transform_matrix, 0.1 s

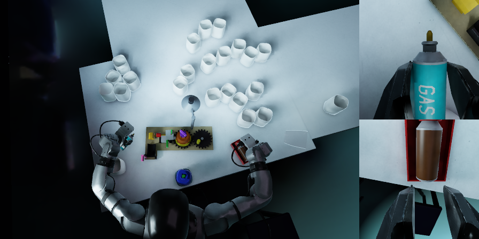R 261 -353 93, 5 -1 -100, 49 -87 3, 28. L 350 231 81, 28 -29 -92, -67 -74 3, 34. Camera 77 -22 1150, 33 0 -94, -1 -100 0
right matrix: 0.872 0.488 0.049 0.261 0.489 -0.872 -0.008 -0.353 0.038 0.031 -0.999 0.093; gripper: 0.028
left matrix: 0.688 -0.669 0.282 0.350 -0.604 -0.743 -0.287 0.231 0.401 0.028 -0.915 0.081; gripper: 0.034

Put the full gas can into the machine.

right matrix: 0.761 0.626 0.169 0.263 0.629 -0.776 0.041 -0.314 0.157 0.075 -0.985 0.100; gripper: 0.026
left matrix: 0.757 -0.540 0.368 0.348 -0.393 -0.826 -0.404 0.198 0.522 0.161 -0.838 0.107; gripper: 0.000
